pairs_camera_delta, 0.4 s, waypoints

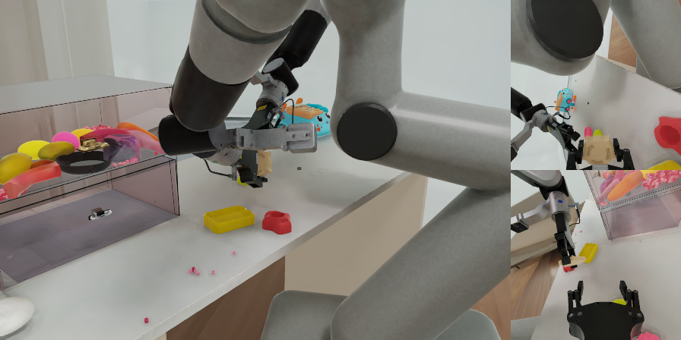R -17 -51 1024, -33 69 -64, -78 18 60, 69. L 8 -13 914, 40 16 90, 3 98 -19, 55. Camera 380, 0 -94 -33

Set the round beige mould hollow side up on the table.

R: position x=+0 y=+18 z=+21 rotation rx=+12.4 ry=+5.4 rz=-5.7 grip=+1 | L: position x=+14 y=+24 z=+2 rotation rx=-9.1 ry=+4.6 rz=+12.3 grip=-15
